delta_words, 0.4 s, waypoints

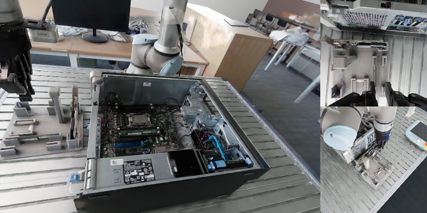R -262 302 320, 0 100 0, 29 0 -96, 20. Camera 505, 14 64 75, 98 -22 0

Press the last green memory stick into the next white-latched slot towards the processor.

R left 26 down 78 near 3 tipaway 0 open 1
